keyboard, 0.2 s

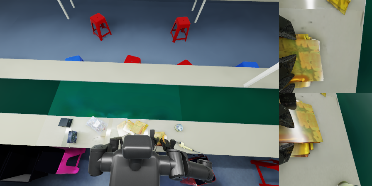R 267 1436 108, -14 76 64, 95 27 -12, 35. L 180 1435 124, 28 90 33, 96 -26 -11, 35. Camera 1469, 0 90 43, 100 0 0

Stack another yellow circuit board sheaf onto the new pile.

R> d2 x2 L> d1 x2
